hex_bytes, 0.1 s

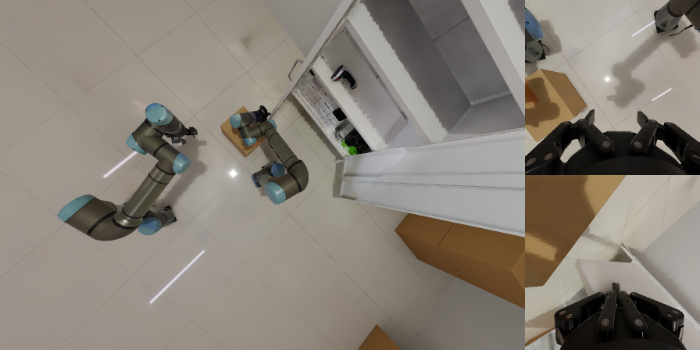R 245 1021 431, 76 50 41, -11 -53 84, 0. L -269 902 218, 0 100 0, -99 0 -16, 88. Camera 1301, 19 98 0, 98 -19 0

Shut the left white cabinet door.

7C87DD83280A7F7806FF3800800800800800800003
